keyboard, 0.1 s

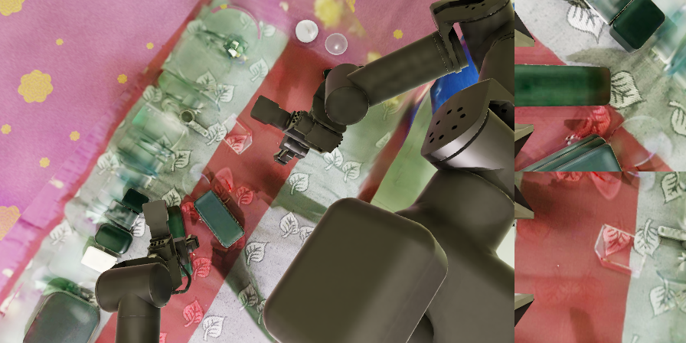R 69 1119 277, -23 97 11, 44 0 90, 72. L -198 1176 41, -6 97 25, 97 0 23, 74. Camera 1224, 0 98 18, 100 0 0

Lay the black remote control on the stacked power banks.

L> a1 f6 w2 x1
